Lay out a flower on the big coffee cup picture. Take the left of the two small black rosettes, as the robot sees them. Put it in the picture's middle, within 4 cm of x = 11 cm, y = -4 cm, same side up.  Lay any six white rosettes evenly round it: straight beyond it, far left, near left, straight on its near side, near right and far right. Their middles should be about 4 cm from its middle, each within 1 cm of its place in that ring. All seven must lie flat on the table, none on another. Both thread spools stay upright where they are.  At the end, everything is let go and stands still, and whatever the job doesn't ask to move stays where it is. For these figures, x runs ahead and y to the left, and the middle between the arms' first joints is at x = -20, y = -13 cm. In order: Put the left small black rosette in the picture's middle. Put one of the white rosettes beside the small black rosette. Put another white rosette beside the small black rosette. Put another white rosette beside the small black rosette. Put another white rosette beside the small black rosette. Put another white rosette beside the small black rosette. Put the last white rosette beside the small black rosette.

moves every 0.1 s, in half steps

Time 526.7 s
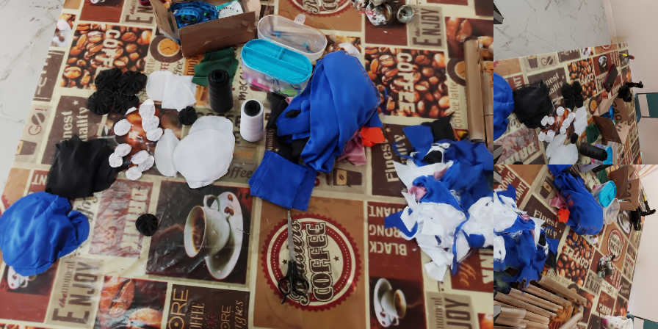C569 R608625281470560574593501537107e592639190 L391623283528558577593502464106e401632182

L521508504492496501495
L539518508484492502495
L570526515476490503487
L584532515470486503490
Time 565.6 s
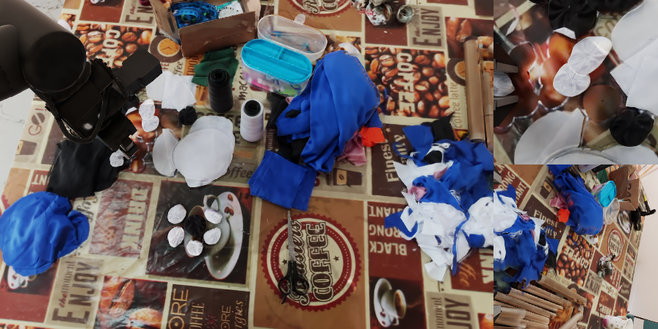C569 R608625281470560574593501537107e592639190 L441674328500600500576500435025e402578280

L498464504
L501486506
hold
hold
L518496484498490500490
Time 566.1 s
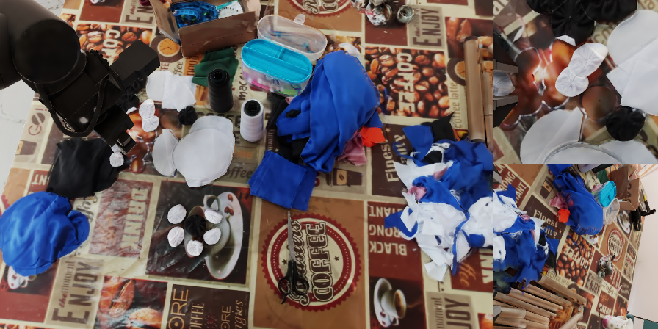C569 R608625281470560574593501537107e592639190 L442671328500600500577500436025e402576280

L539490468498480500490
L565490453500468500490
L580496441500460500490
L581504433500460500490
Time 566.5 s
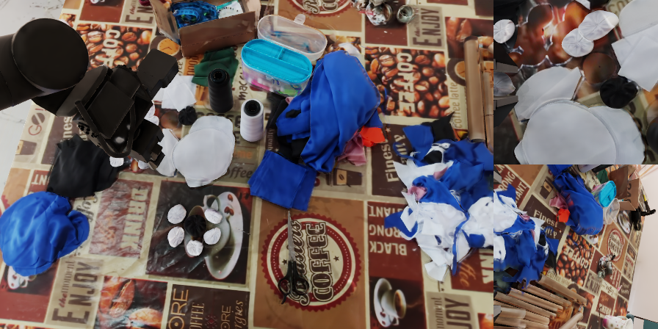C569 R608625281470560574593501537107e592639190 L457669319500600501590501457025e401577280

L581508431500460500490
L579514429498462498490
L575520433498464500490
L559520447498474500490
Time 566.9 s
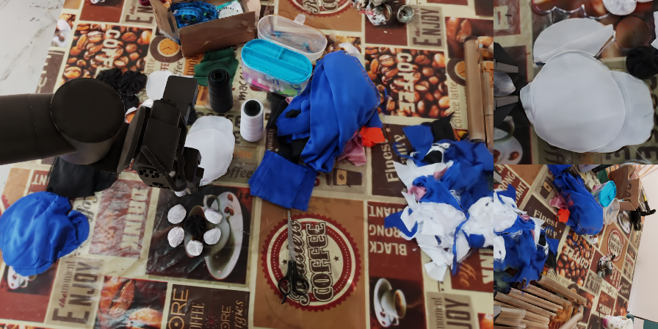C569 R608625281470560574593501537107e592639190 L472671306499600501599501484025e401580280

L546516459498484498490
L522522481498492500490
L509530493
L500524502
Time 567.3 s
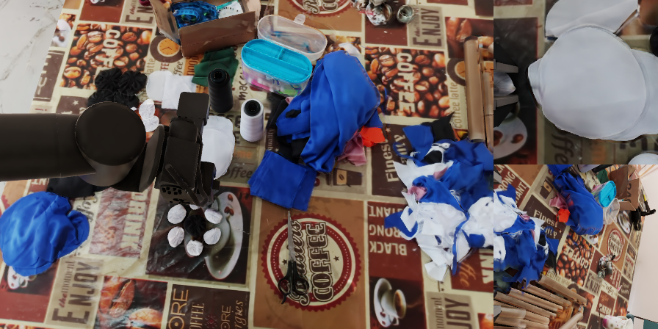C569 R608625281470560574593501537107e592639190 L477675303500600500599500489025e403583281

L498514500
L498508500502498500514
L498506500502498500505
L498504498
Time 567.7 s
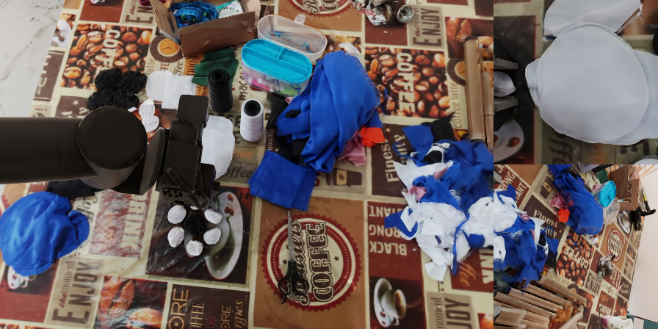C569 R608625281470560574593501537107e592639190 L477677303500600501599501490031e403584281

hold
hold
hold
L500482500
L500462500
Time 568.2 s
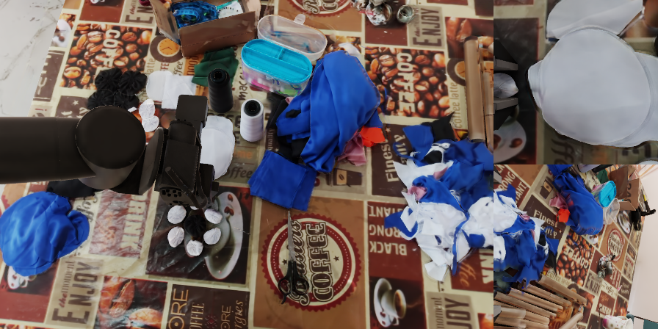C569 R608625281470560574593501537107e592639190 L476675302499600500600501490030e402583280

L495446492500506498500
L488444485500514498500
L469444459502520500514
L453444437502522500514
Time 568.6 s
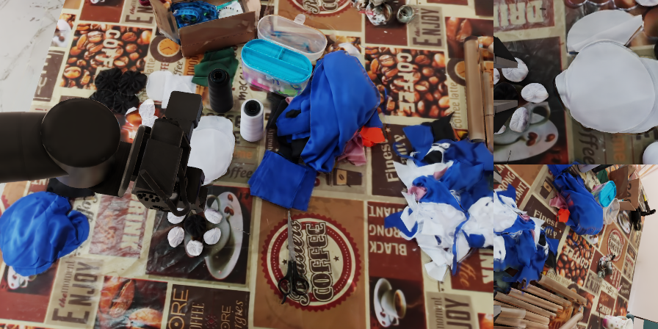C569 R608625281470560574593501537107e592639190 L471665296500600500598500480037e396578276

L443452420502522500529
L439458416502522500523
L445468423500518498530
L453476437500512500519
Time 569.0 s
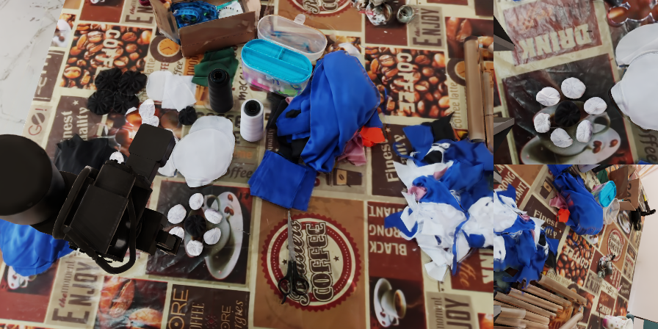C569 R608625281470560574593501537107e592639190 L459657280500600500594500466072e383576263

L474486465500506500511
L495494490
hold
hold
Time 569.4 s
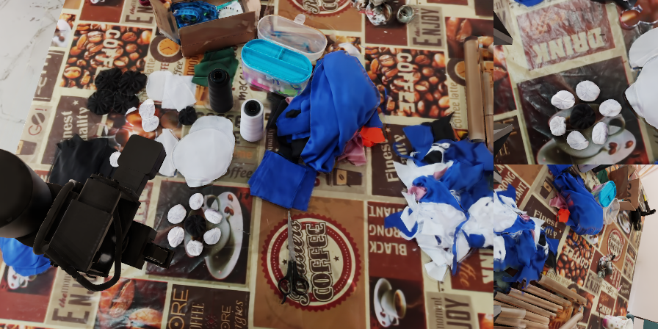C569 R608625281470560574593501537107e592639190 L457656277500600500594500465078e381576259

hold
hold
hold
hold
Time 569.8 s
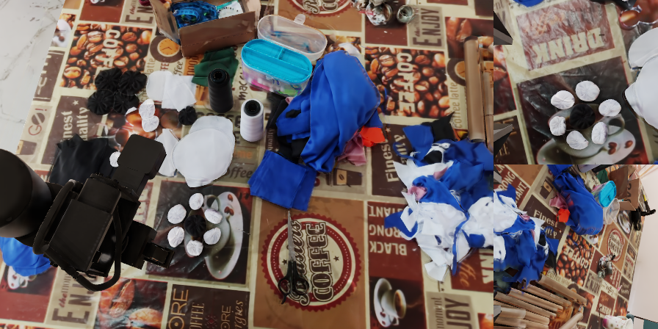C569 R608625281470560574593501537107e592639190 L457656277500600500594500465078e381576259

hold
hold
hold
hold
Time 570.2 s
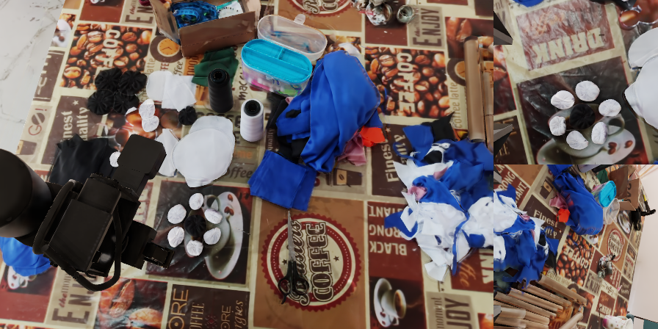C569 R608625281470560574593501537107e592639190 L457656277500600500594500465078e381576259

hold
hold
hold
hold
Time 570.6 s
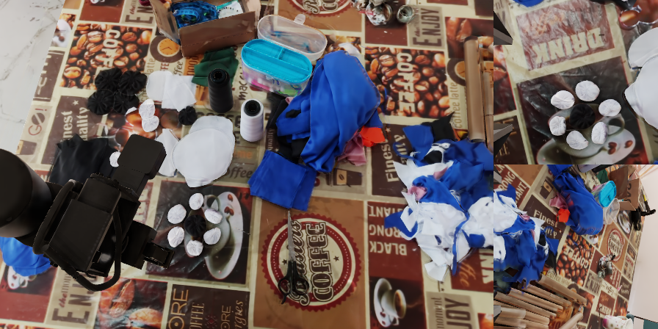C569 R608625281470560574593501537107e592639190 L457656277500600500594500465078e381576259

done
